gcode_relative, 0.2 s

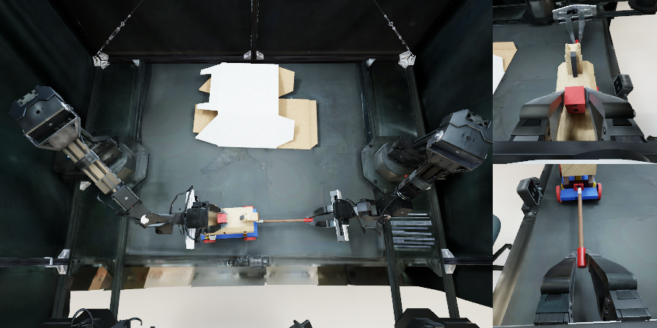R -193 -172 48, -6 90 -44, 100 6 -2, 10. L -203 91 157, 7 -85 -52, -100 -3 -8, 22. Camera -315 26 1022, 30 0 -95, 0 -100 0

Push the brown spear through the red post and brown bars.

T1 G91 G1 X-0.8 Y4.0 Z-1.6 A0.0 B0.0 C0.0 S0.0
T2 G91 G1 X0.2 Y0.7 Z-0.8 A-0.1 B-0.3 C0.0 S0.0
